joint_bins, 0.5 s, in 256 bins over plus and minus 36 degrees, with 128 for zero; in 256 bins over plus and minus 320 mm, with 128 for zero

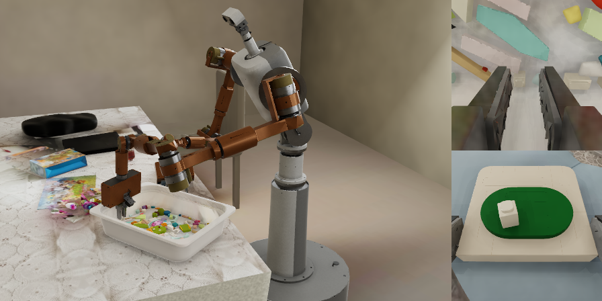R joints 135 -87 -100 -90 59 75 -63, 497 -5 21, -1 82 -57, 100 1 0, 63. L joints -14 63 1 -83 -76 71 151, 728 172 43, 7 -7 -99, 72 70 0, 14. Base. Camera 727 1807 871, -22 -91 -34, -97 23 0

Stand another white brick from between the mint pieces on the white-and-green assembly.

128 128 128 128 128 128 128 173 128 129 128 128 130 126 127 57 128 128 128
